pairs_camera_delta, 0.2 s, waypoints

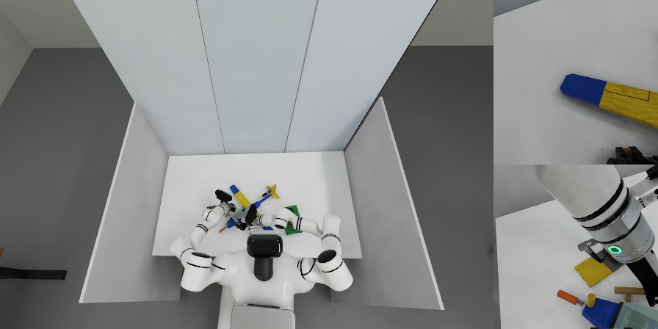R -44 319 1413, -60 23 76, 38 -76 53, 28. L -87 246 1552, 27 1 96, 88 42 -25, 8. Camera 1522, -2 -46 -89

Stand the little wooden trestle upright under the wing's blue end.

R: rotation rx=+0.0 ry=+0.0 rz=+0.1 grip=+1 | L: position x=-2 y=-5 z=-9 rotation rx=+0.1 ry=-0.2 rz=+0.1 grip=-8
